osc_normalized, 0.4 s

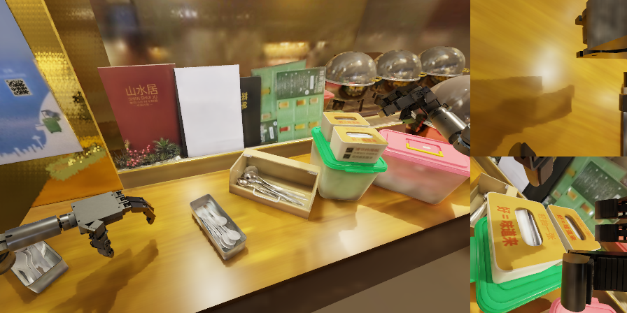R 750 -539 416, 42 69 -59, -77 61 16, 69, tips -59 -53 145, -78 -131 143, -55 -152 142, -6 -90 62. L 433 348 135, -20 -6 -98, 92 -35 -17, 122, tips -61 49 146, -90 185 128, -69 212 122, -11 105 32. Base. Camera 53 -1 706, 81 0 -58, 1 -100 0

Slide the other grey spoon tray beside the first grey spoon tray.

[0.000, 0.000, 0.000, 0.000, 0.000, 0.000, -0.17, 0.000, 0.000, 0.000, 0.000, 0.000, 0.000, 0.000, 0.000, 0.000, 0.000, 0.000, 0.000, 0.169, -0.657, 0.055, 0.014, -0.004, -0.128, -0.93, 0.000, 0.000, 0.000, 0.000, 0.000, 0.000, 0.000, 0.000, 0.000, 0.000, 0.000, 0.000, 0.000, 0.002, 0.001]
